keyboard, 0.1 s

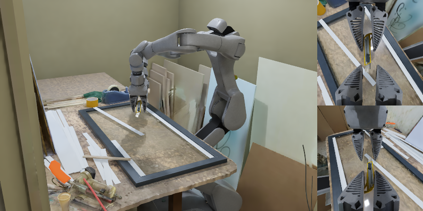R -114 687 1898, -4 76 -65, -100 -1 4, 38. L -112 690 1820, 1 97 24, 100 0 -4, 53. Camera 816, 0 34 94, 100 0 0

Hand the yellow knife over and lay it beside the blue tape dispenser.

R> a3 f1 w13 e1 j1 x5 L> a2 r4 s8 q1
